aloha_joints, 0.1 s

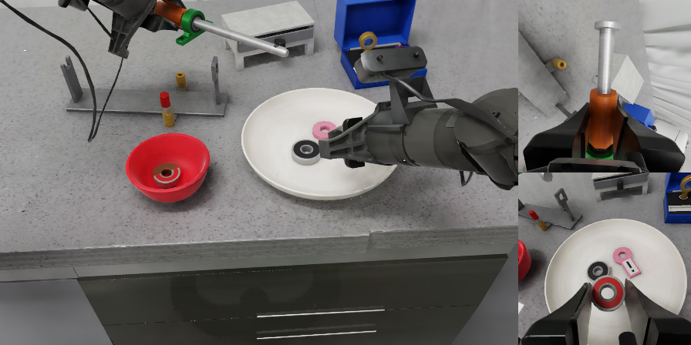R joints 19 67 -32 55 10 -47, 307 -155 82, 71 38 -59, 35 -92 -16, 35. L joints -18 111 -106 -21 47 -62, 500 69 149, 56 -44 -70, 56 -42 71, 24. Camera -133 -34 480, 69 -1 -72, -4 -100 -2
[-0.321, 1.938, -1.856, -0.360, 0.813, -1.090, 0.24, 0.325, 1.171, -0.563, 0.957, 0.166, -0.828, 0.35]

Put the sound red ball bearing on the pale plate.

[-0.321, 1.938, -1.856, -0.360, 0.813, -1.090, 0.00, 0.287, 1.256, -0.600, 0.964, 0.231, -0.930, 0.00]
